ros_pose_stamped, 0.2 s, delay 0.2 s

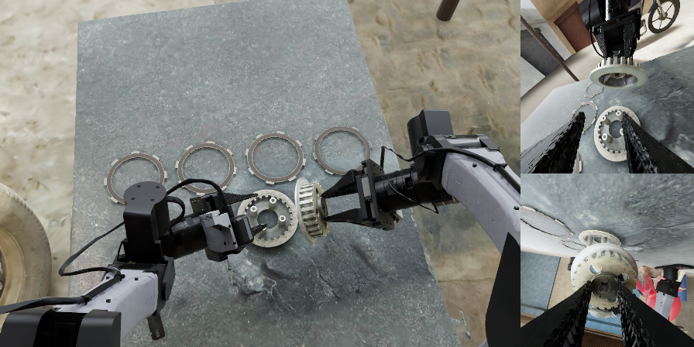R 327 -128 109, 15 81 -56, -99 8 -13, 37. L 340 -6 108, 27 -93 -25, -88 -13 -45, 50. Camera 58 34 808, 44 -8 -89, -17 -98 0
right_pose: {position: {x: 0.3272, y: -0.1277, z: 0.1094}, orientation: {x: -0.621, y: 0.629, z: 0.270, w: 0.382}}
right_gripper: {position: 0.0369}
left_pose: {position: {x: 0.3404, y: -0.0062, z: 0.1081}, orientation: {x: 0.499, y: -0.612, z: 0.564, w: 0.241}}
left_gripper: {position: 0.0499}

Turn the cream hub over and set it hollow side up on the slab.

right_pose: {position: {x: 0.3308, y: -0.1191, z: 0.1511}, orientation: {x: -0.586, y: 0.546, z: 0.290, w: 0.524}}
right_gripper: {position: 0.0224}
left_pose: {position: {x: 0.3022, y: -0.0357, z: 0.1292}, orientation: {x: 0.339, y: -0.667, z: 0.620, w: 0.236}}
left_gripper: {position: 0.0503}
